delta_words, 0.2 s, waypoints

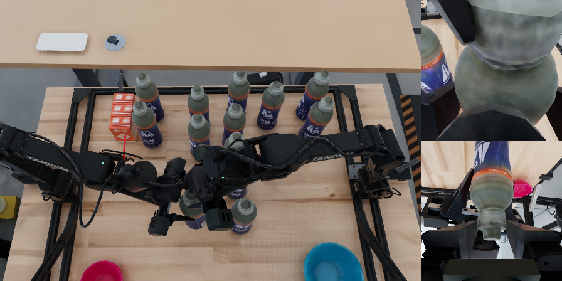R -54 742 204, -70 70 -14, 19 -1 -98, 39. L -55 814 203, 83 54 -18, -21 0 -98, 64. Camera 1018, -1 91 42, 100 1 0

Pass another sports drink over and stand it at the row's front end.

R right 8 up 10 away 2 tipaway 0 open 10 L down 2 tipaway 0 close 41
